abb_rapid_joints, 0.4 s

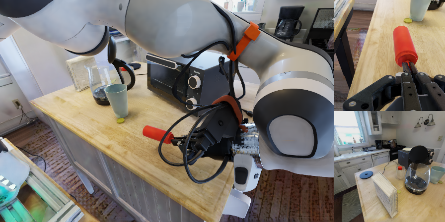R joints -41 65 -39 -67 51 55 7, 323 -396 75, 4 91 -41, 100 -2 6, 5. Camera 33 -565 399, 69 47 -55, 54 -84 -4
MoveAbsJ [-41.5,65.1,-39.0,-67.0,51.1,55.2,7.0], vmax, fine, tool0;
g_MoveTo 4.7;

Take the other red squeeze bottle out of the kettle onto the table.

MoveAbsJ [-49.4,74.9,-36.2,-52.1,53.7,51.7,14.3], vmax, fine, tool0;
g_MoveTo 0.2;
